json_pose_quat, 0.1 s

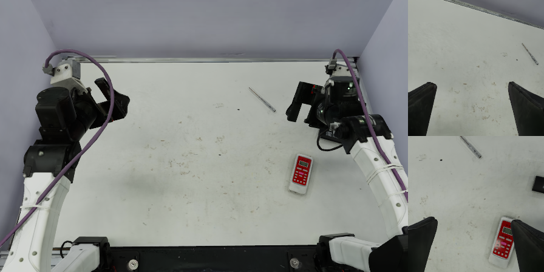R 346 -257 226, 77 8 -64, -9 -97 -23, 90. L 333 259 302, 93 -18 -33, -3 -91 41, 90. Camera -153 26 947, 51 0 -86, -1 -100 0
{"right": {"position": [0.346, -0.257, 0.226], "rotation": [0.084, -0.900, 0.089, -0.418], "gripper": 0.090}, "left": {"position": [0.333, 0.259, 0.302], "rotation": [0.182, 0.810, 0.104, 0.548], "gripper": 0.090}}

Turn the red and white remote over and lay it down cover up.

{"right": {"position": [0.340, -0.259, 0.214], "rotation": [0.077, -0.909, 0.102, -0.398]}}
